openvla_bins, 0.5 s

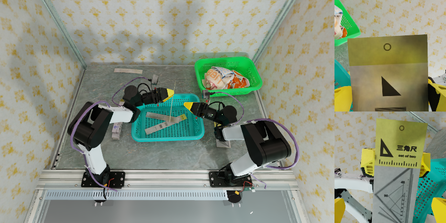R 90 -32 761, -93 -37 4, 6 -6 100, 92. L 19 -84 777, 98 -20 -1, -1 -1 -100, 73. Camera 855, 0 -50 -87

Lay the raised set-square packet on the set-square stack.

128 128 128 128 128 128 251 128 128 129 128 129 128 186
